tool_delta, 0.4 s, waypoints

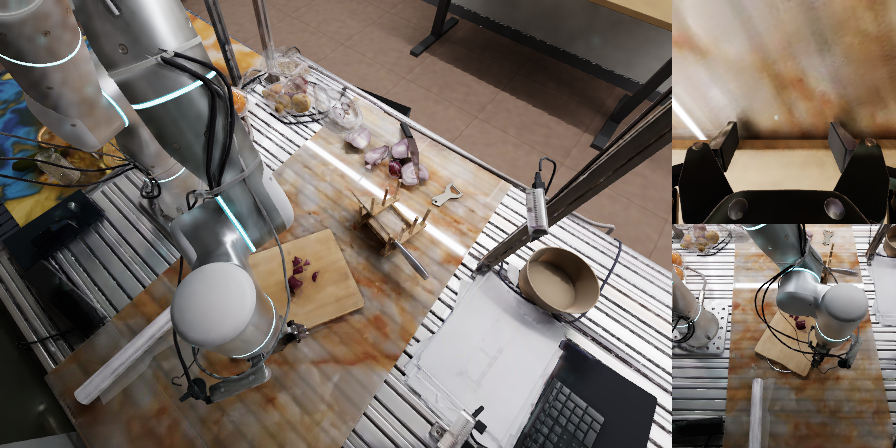R -134 781 85, 1 100 -1, -93 0 -36, 76. Camera 790, 0 89 46, 100 0 0

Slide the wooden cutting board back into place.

R489501500500499501499
